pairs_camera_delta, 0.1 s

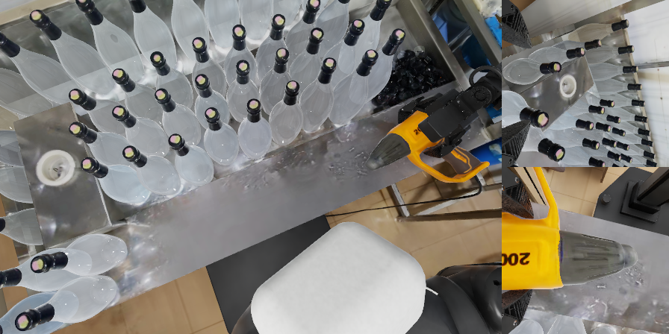R 399 -71 807, -14 31 94, -58 -79 17, 87. L -498 212 488, 12 -68 72, 99 14 -3, 92. Camera 845, 0 -20 -98

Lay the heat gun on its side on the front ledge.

R: position x=-36 y=+8 z=-33 rotation rx=+0.9 ry=+0.1 rz=+2.0 grip=-41
